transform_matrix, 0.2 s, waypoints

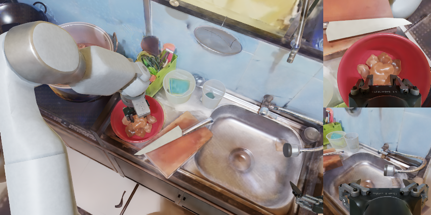R 294 -341 186, 77 22 -60, 27 -96 0, 102. L 475 209 68, 0 0 -100, -52 85 0, 39. Camera 81 74 1007, 44 5 -90, 12 -99 0
right matrix: 0.573 0.272 0.773 0.294 0.162 -0.962 0.218 -0.341 0.803 0.001 -0.596 0.186; gripper: 0.102
left matrix: -0.852 -0.524 0.002 0.475 -0.524 0.852 0.002 0.209 -0.003 0.000 -1.000 0.068; gripper: 0.039

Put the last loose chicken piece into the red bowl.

right matrix: 0.562 0.213 0.799 0.306 0.128 -0.977 0.171 -0.342 0.817 0.007 -0.577 0.166; gripper: 0.062
left matrix: -0.851 -0.525 0.003 0.475 -0.525 0.851 0.002 0.209 -0.004 0.000 -1.000 0.069; gripper: 0.065
